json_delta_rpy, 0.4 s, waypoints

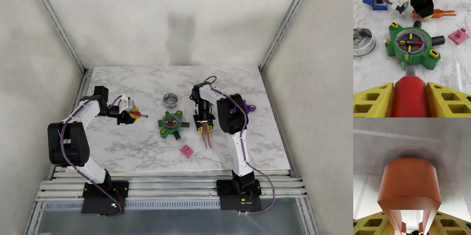R 289 -168 17, -49 -8 -87, 15 -99 1, 30. L 312 168 149, 12 -87 -48, -99 -14 1, 30. Camera -171 -4 943, 51 -2 -86, -1 -100 1

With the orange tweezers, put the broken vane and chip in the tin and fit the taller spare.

{"right": {"position": {"x": -8.0, "y": 0.1, "z": 0.0}, "rotation": {"roll": 0.0, "pitch": 2.5, "yaw": -0.2}, "grip": 0.30}, "left": {"position": {"x": 0.0, "y": -0.2, "z": 0.7}, "rotation": {"roll": 0.3, "pitch": 0.2, "yaw": 0.1}, "grip": 0.00}}
